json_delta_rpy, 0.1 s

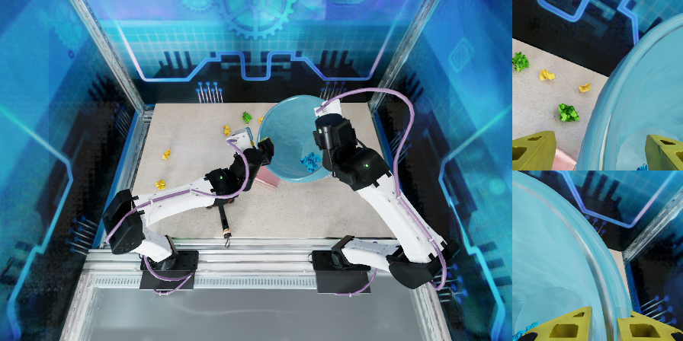R 305 -230 405, 90 -23 -36, -6 -90 44, 8. L 321 -14 292, 93 -26 -25, -9 -84 53, 50. Camera -171 -9 967, 50 1 -87, 0 -100 -1

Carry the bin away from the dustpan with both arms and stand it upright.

{"right": {"grip": 0.00}, "left": {"position": {"x": -0.1, "y": 0.5, "z": 0.3}, "rotation": {"roll": -0.2, "pitch": 0.0, "yaw": -0.1}, "grip": 0.53}}
